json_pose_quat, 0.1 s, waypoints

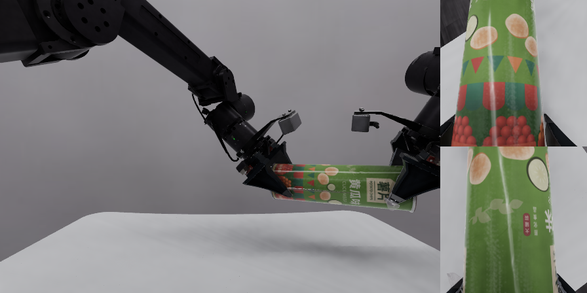R 337 -258 112, 34 36 -87, 87 -46 15, 69. L 410 -124 109, -19 -70 -69, -85 47 -24, 69. Camera -18 -7 190, 100 2 -3, 2 -100 -1
{"right": {"position": [0.337, -0.258, 0.112], "rotation": [0.063, -0.819, -0.513, -0.249], "gripper": 0.069}, "left": {"position": [0.410, -0.124, 0.109], "rotation": [0.269, 0.426, -0.814, 0.289], "gripper": 0.069}}

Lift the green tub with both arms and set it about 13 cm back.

{"right": {"position": [0.338, -0.257, 0.116], "rotation": [0.066, -0.812, -0.518, -0.261], "gripper": 0.062}, "left": {"position": [0.411, -0.122, 0.115], "rotation": [0.269, 0.427, -0.812, 0.293], "gripper": 0.062}}
